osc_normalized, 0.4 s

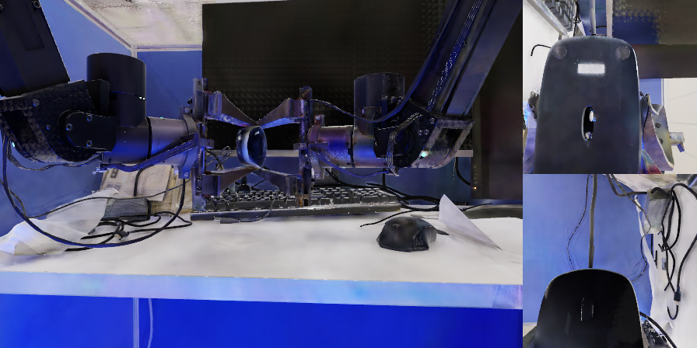R 473 -4 139, 42 91 -1, -3 0 -100, 59. L 438 3 140, 53 -85 -2, 2 -1 100, 58. Camera -29 -10 120, 100 0 -4, 0 -100 1

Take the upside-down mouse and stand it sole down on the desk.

[0.001, 0.000, -0.004, -0.005, 0.003, 0.002, 0.09, 0.000, 0.001, 0.001, 0.000, 0.000, 0.000, 0.10]
